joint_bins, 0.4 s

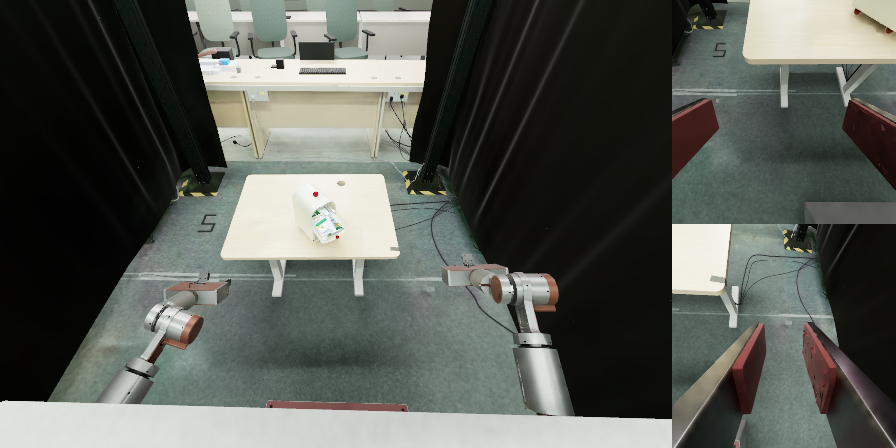R joints 107 -84 -89 -90 -3 66 -3, 566 -393 234, 67 -15 -73, -3 -98 17, 24. L joints -80 -89 103 -101 15 45 -20, 540 423 160, 72 0 -69, 1 -100 1, 84. Torso joints 168. Base. Camera 62 2 978, 68 1 -73, 2 -100 0

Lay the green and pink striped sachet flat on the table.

125 94 94 96 41 192 135 67 128 128 128 128 128 128 128 255 128 128 128 128
